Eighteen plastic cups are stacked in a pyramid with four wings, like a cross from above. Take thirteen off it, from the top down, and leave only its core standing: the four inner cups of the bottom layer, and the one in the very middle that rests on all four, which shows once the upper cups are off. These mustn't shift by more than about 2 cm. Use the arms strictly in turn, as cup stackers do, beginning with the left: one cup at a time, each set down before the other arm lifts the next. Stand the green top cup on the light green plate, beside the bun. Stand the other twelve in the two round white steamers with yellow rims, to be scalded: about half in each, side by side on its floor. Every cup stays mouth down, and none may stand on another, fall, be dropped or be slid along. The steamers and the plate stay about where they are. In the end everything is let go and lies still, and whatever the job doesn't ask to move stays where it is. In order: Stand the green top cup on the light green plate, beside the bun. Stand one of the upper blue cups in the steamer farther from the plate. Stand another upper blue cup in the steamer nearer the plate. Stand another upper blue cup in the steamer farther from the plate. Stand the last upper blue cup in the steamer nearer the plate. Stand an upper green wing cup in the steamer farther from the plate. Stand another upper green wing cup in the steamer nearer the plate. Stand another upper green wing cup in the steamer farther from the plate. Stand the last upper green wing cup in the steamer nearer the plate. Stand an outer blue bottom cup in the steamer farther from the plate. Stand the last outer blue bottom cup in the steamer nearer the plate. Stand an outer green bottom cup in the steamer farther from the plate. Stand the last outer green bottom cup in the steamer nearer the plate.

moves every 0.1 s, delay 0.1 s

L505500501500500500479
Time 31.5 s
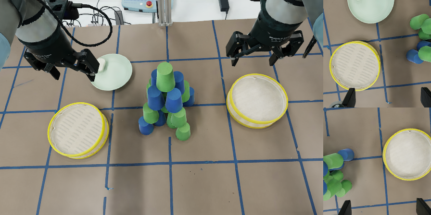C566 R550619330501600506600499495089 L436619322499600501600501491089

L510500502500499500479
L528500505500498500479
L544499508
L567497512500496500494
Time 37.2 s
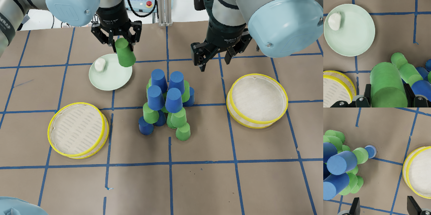C566 R526625334501600503596498529068 L458636360500600500600500502048

R446529510497476500500 L429582554
R450528509497478501500 L440586545
R453528509498481501500 L449588538
R460524507499484501500 L461581528
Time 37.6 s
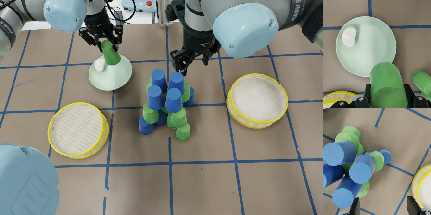C566 R513632336501600501588499548068 L441654373500600500600500502048

R465521506499487500500 L471574521
R474516505500491500500 L480558513
R481511504500495500500 L487544508
R488507503 L492528505
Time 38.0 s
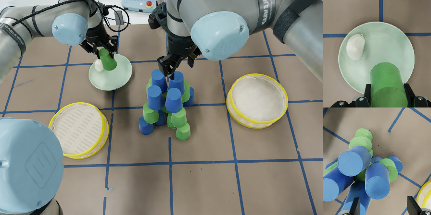C566 R505638338500600500582500558068 L434671379500600500600500502048

R493504502 L496518502
R496502501 L497510501
R497501501 L498507500
L499505500
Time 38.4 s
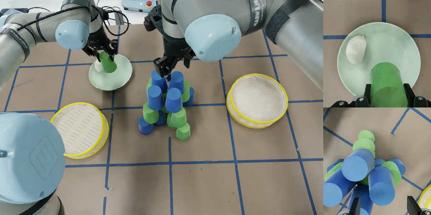C566 R503639338500600500581500559068 L433676380500600500600500502048

L499504500
L499503500
L499502500
hold
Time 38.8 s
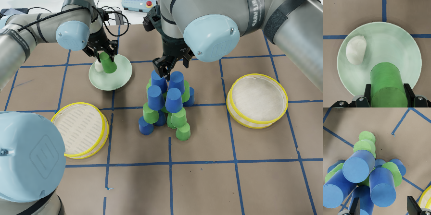C566 R502639338500600500581500559068 L432677380500600500600500502048

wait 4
R501506500 L501507500
R501512500 L501514500
R501523500 L502527500
R502532500 L502538500
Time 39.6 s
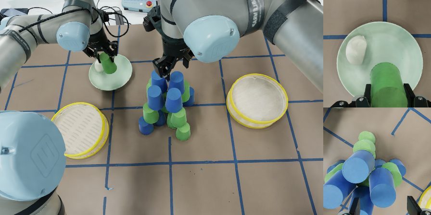C566 R502640338500600500581500559068 L432678380500600500600500502048

R501535500 L502541500
R501535500 L502541500
R501528500 L502533500
R500522499 L502525500
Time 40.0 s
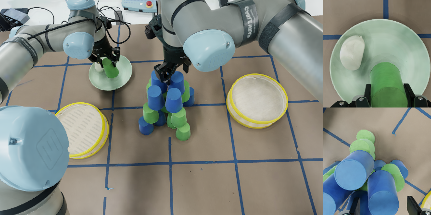C566 R503647338500600500581500559068 L432687380500600500600500502048

R500515499 L502516500
R500509499 L502509500
R500506500 L501505500
R500504500 L501503500
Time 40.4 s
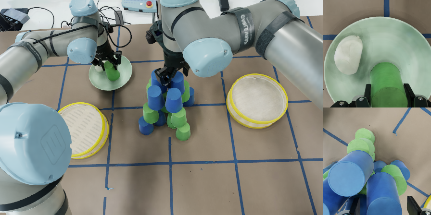C566 R503651338500600500581500559068 L432692380500600500600500502048

R500503500
R500502500
hold
hold
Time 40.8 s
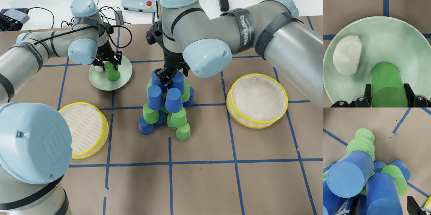C566 R503651338500600500581500559068 L433693380500600500600500502048

hold
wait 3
R500500500500500500460 L500499500500499500520
R500500500500500500460 L500499500500499500520
R500500500500500500460 L500499500500499500520
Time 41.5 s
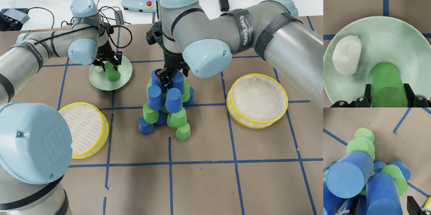C566 R503652338500600500581500559068 L433693380500600500600500502048

R500499500 L500499500500500500520
R500499500500500500460 L500498500500500500515
R500499499500500500460
R500496499500500500460 L500493500
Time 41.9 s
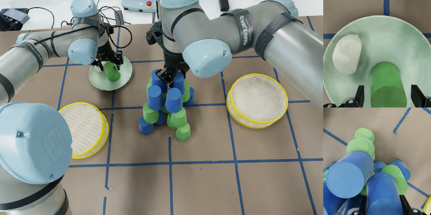C566 R503652338500600500581500559048 L433693380500600500600500503067

R501492499500500500460 L499489499
R511485499 L500474489
R521478499 L501461479
R540482498500501500490 L509445463501497500500
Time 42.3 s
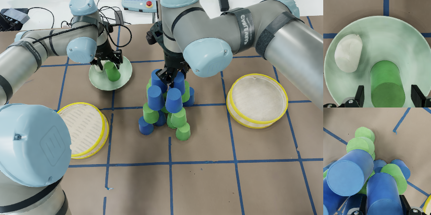C566 R504650338500600500581500559048 L433689379500600500600500503067

R556489497500503500490 L517434450500495500500
R569500495500507500490 L529426440500490500500
R578509494500511500490 L537422434500487500500
R582516494500517500490 L546421431500482500500
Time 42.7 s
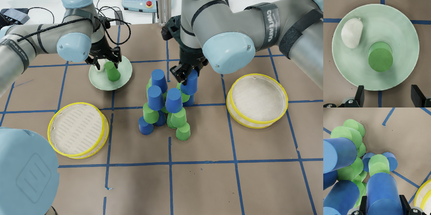C566 R515648337500600499582500557048 L436675369500600500600500507067

R584521494500520500490 L552422429500479500500
R584525494500524500490 L558424429500477499500
R584528494500526500490 L562427429500475499500
R582531494501527500490 L568432430500474499500
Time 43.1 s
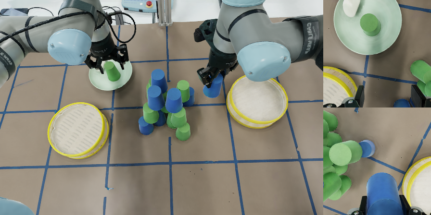C566 R536653336500600499590500543048 L448655352500600500597500523067

R581533494501528500490 L572437431500474500500
R575534494501526500490 L575450436500475500500
R569535494500525500490 L577460442500476500500
R558533495500522500490 L570480455500480500500
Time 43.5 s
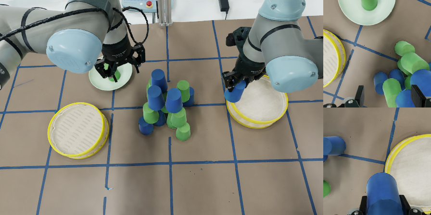C566 R555660335500600499598500522048 L465640336500600500590500543067

R548531496500519500490 L562496466500482500500
R535524497500513500490 L546506479500487500500
R524519498501509500490 L533511488500491500500
R514513499500505500490 L521511495500495500500
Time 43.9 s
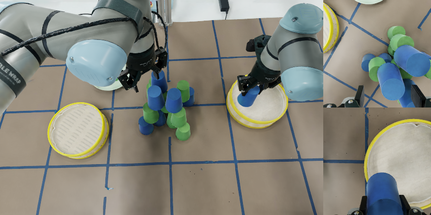C566 R567668334500600499600500506048 L480637327500600501582499557067

R508508499 L512509497
R504504500 L506507499
R502502500 L503505499
L501504500
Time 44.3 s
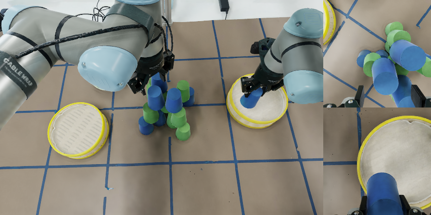C566 R570670334500600499600500503048 L484638326500600501580499559067

L501503500
L500503500
hold
hold
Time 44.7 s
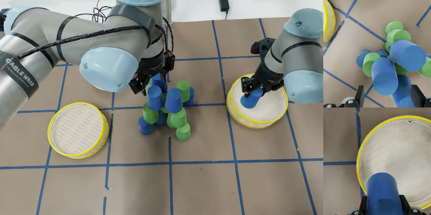C566 R570670334500600499600500503048 L485639326500600501580499559067

hold
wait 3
R500508499 L500505500
R500515499 L500511500
R500528498 L500522499
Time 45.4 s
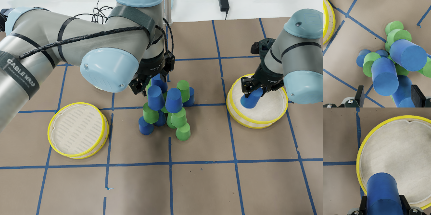C566 R570671334500600499600500503048 L484640326500600501580500559067

R500538498 L500531499
R500541499 L500534499
R500541499 L500534499
R500532499 L500527500
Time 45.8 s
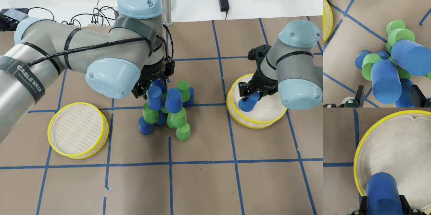C566 R570679333500600499600500503048 L484646326500600501580500559067

R500524499 L500521500
R500515500 L500513500
R500509500 L500508500
R500505500 L500504500
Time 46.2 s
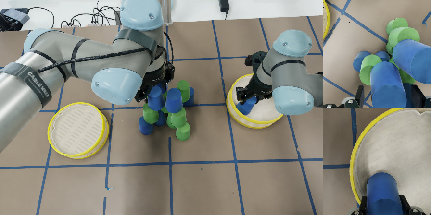C566 R570685333500600499600500503048 L484652326500600501580500559067

R500502500
hold
hold
hold
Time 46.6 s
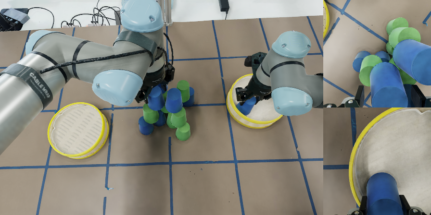C566 R570686333500600499600500503048 L484652326500600501580500559067

hold
R500500500500500500520 L500499500500500500460
R500500500500500500520 L500499500500500500460
R500500500500500500520 L500499500500500500460
R500500500500500500520
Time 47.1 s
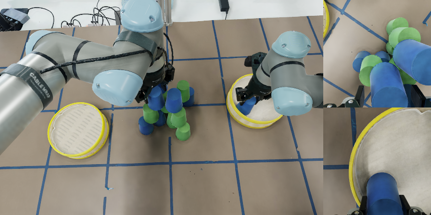C566 R570686333500600499600500503049 L484653326500600501580500559060

R500499500500500500518 L500499500500500500460
L500499500500500500460
R500495500 L500495500500500500460
R500490500 L500492500500500500460
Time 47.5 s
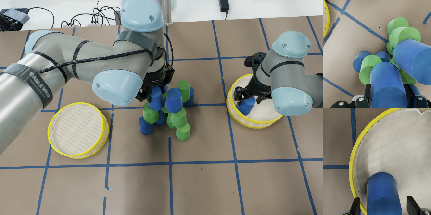C566 R570686333500600499600500503068 L484652326500600500580500559048

R499472500 L490485499
R498455501 L480479499
R489434500 L461484498500501500490
R481418498 L444490497500503500490
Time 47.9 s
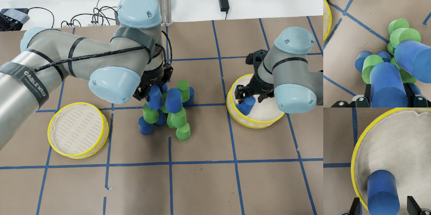C566 R570681333500600499600500503068 L483650326500600500581500559048

R463411495 L431502495500507500490
R449409492 L423510494500511500490
R432415489 L419518494500516500490
R420422487 L418522494500520500490
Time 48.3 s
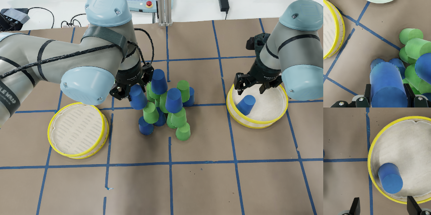C566 R562661332500600499600500502068 L468649325500600500583500555048

R409432486 L417527493500524500490
R402440485 L418529493500526500490
R398451484 L419532493500527500490
R395460483 L421534493500528500490
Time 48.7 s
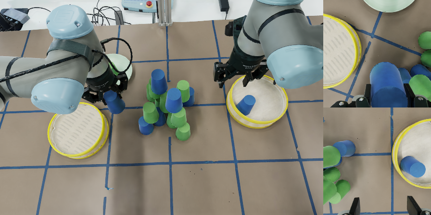C566 R542644329500600499600500502068 L448655324500600500592500539048

R397472483 L427535494500527500490
R401481484 L432536494500525500490
R414493486 L443534495500522500490
R426502488 L452532496500518500490
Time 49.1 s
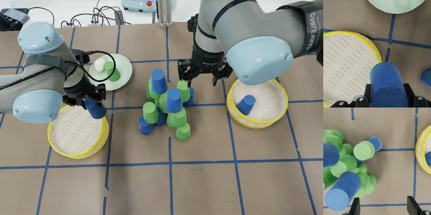C566 R517637326500600499600500503068 L430663322500600500599500517048

R446508491 L465526497500513500490
R462510494 L476520497500509500490
R477508497 L485514498500505500490
R487505499 L492509498
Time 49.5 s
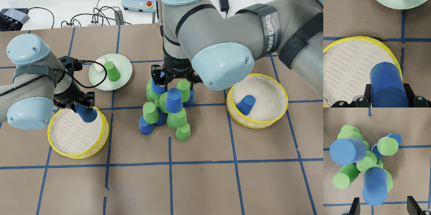C566 R503638323500600499600500503068 L421669322500600500600500505048

R493502500 L496506499
R497501500 L498504499
L499503500
L499502500
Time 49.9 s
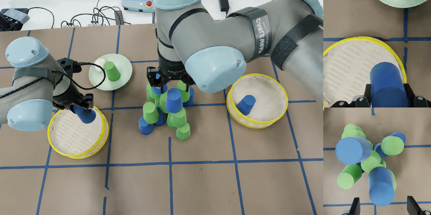C566 R500639323500600499600500503068 L419671321500600500600500503048

hold
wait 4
R500506500 L500507500
R500512500 L501514500
R500523500 L501527500
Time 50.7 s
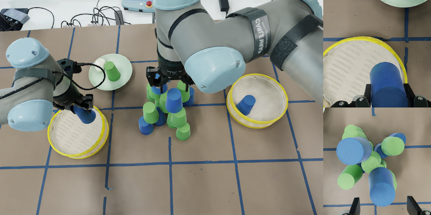C566 R500639323500600500600500503068 L419672321500600500600500503048

R500532500 L501537500
R500535500 L501540500
R500535500 L501540500
R500528500 L501532500
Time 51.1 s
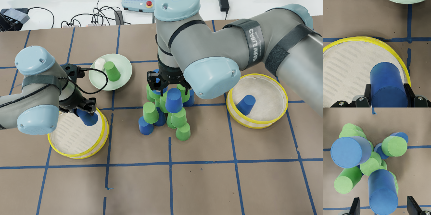C566 R500645323500600500600500503068 L419679321500600500600500503048

R501521499 L501524499
R501513499 L501515499
R501508499 L501509499
R501505500 L501505500
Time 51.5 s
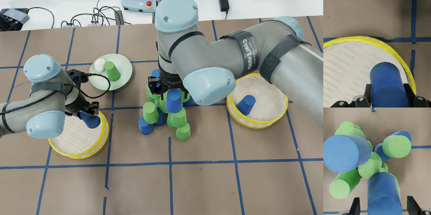C566 R500651323500600500600500503068 L419686321500600500600500503048

R500503500 L501502500
R500502500
hold
hold
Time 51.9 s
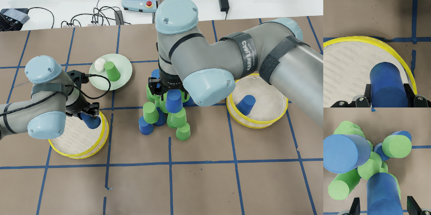C566 R500652323500600499600500503068 L419687321500600500600500503048

hold
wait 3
R500500500501500500460 L500500500500500500520
R500499500501500500460 L500500500500500500520
R500499500501500500460 L500500500500500500520
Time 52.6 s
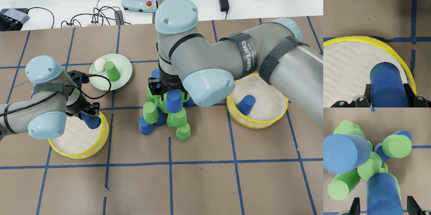C566 R500652323500600499600500503068 L419687321500600500600500503048

L500500500500500500520
R500498500500500500460 L500500500500500500516
R500498500500500500460 L500499500
R500495499500500500460 L499495501
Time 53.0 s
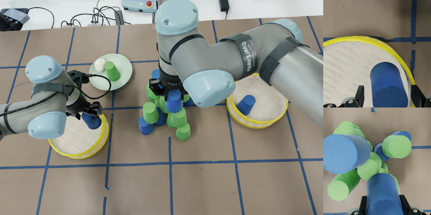C566 R500652323500600500600500502048 L419687321500600500600500503067

R501492498500500500460 L499490501
R512485497 L500474507
R523479496 L500458513
R543483502 L509440524
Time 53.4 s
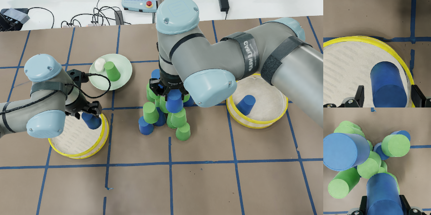C566 R501650322500600500600500503048 L419684322500600500600500503068

R560489508 L518427533
R573499516 L535421537
R580506522 L550419539
R583512528 L566423535
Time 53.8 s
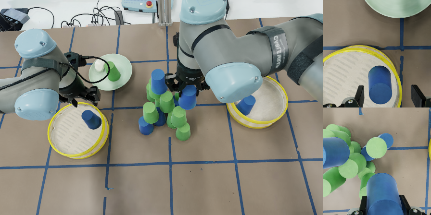C566 R514647324500600500600500503048 L423669329500600500600500503068

R584516532 L577428531
R584519536 L588435525
R583521538 L595441520
R582522539 L600449515
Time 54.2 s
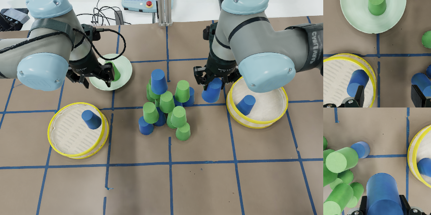C566 R534650332500600500600500503048 L440651337500600500600500503068

R581525540 L603455511
R576525538 L600465507
R572524536 L597473504
R562522531 L585486503
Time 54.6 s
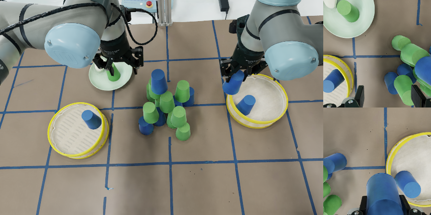C566 R553655341500600500600500503048 L464640340500600500600500503068

R553519528 L573496502
R540515521 L554503502
R529511515 L538507502
R518508510 L523507501
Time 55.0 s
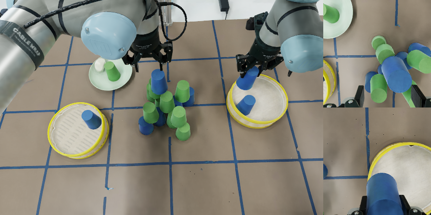C566 R566659347500600500600500503048 L482638341500600500600500503068

R511505506 L513505501
R506503504 L507503501
R503502503 L504501501
R502501502 L502500501
